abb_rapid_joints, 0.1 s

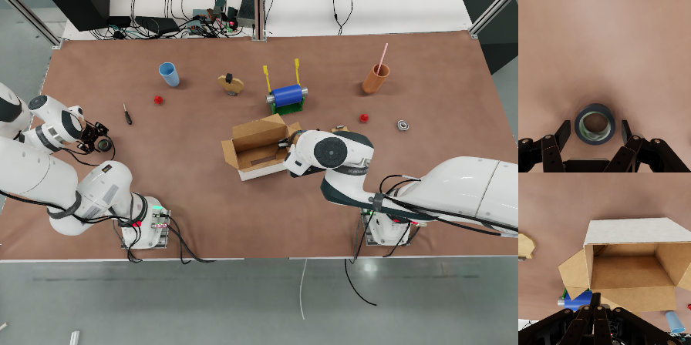R joints 27 -30 44 -150 -9 145 -115, 218 -99 271, 49 12 -86, -23 97 0, 1. L joints 51 10 -14 -154 8 163 -31, 328 772 18, 0 0 -100, 88 -48 0, 75. Camera -151 9 1051, 30 1 -95, -1 -100 -1
T_ROB_R: MoveAbsJ [27.2,-30.0,44.2,-150.2,-8.8,144.9,-115.4], vmax, fine, tool0;
T_ROB_R: g_MoveTo 1.2;
T_ROB_L: MoveAbsJ [51.3,10.0,-13.7,-153.9,8.5,163.4,-31.0], vmax, fine, tool0;
T_ROB_L: g_MoveTo 74.5;

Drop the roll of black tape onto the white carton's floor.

T_ROB_R: g_MoveTo 1.3;
T_ROB_L: MoveAbsJ [50.9,11.4,-12.9,-153.5,9.9,164.1,-31.9], vmax, fine, tool0;
T_ROB_L: g_MoveTo 75.3;
